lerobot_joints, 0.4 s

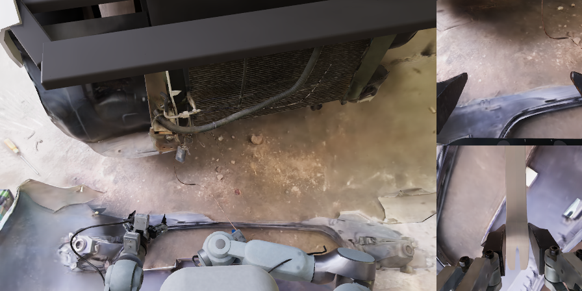R joints -31 65 -48 107 129 45 79, 274 18 159, 8 10 -99, -85 -51 -12, 24. L joints 91 -75 -30 -116 -10 31 2, 428 224 230, 81 -10 -58, -15 -99 -3, 101. Camera 28 5 1472, 47 -2 -88, -3 -100 0
{"right_j1.pos": -30.7, "right_j2.pos": 64.9, "right_j3.pos": -48.1, "right_j4.pos": 107.3, "right_j5.pos": 129.2, "right_j6.pos": 45.0, "right_j7.pos": 79.1, "right_grip.pos": 24, "left_j1.pos": 91.1, "left_j2.pos": -74.7, "left_j3.pos": -29.5, "left_j4.pos": -115.6, "left_j5.pos": -10.2, "left_j6.pos": 30.8, "left_j7.pos": 1.5, "left_grip.pos": 100}

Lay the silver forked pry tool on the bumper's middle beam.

{"right_j1.pos": -58.8, "right_j2.pos": 76.2, "right_j3.pos": -25.6, "right_j4.pos": 106.3, "right_j5.pos": 105.7, "right_j6.pos": 46.6, "right_j7.pos": 87.3, "right_grip.pos": 0, "left_j1.pos": 91.1, "left_j2.pos": -74.7, "left_j3.pos": -29.5, "left_j4.pos": -115.6, "left_j5.pos": -10.2, "left_j6.pos": 30.8, "left_j7.pos": 1.5, "left_grip.pos": 100}
